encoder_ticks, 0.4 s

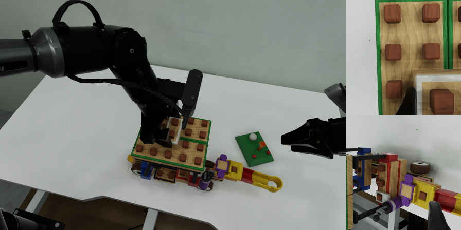R joints -14 95 -52 47 64 -45, 289 -233 226, 14 63 -76, 8 -78 -62, 36. L joints -35 96 -71 -18 58 62, 254 32 248, -1 -34 -94, -100 2 0, 63. Camera 21 -22 643, 56 12 -82, 21 -98 0
1890,3124,1462,2583,2771,1539,36,1647,3146,1242,1842,2707,2755,63

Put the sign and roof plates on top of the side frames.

1890,3124,1462,2583,2771,1539,36,1647,3152,1245,1835,2702,2765,23
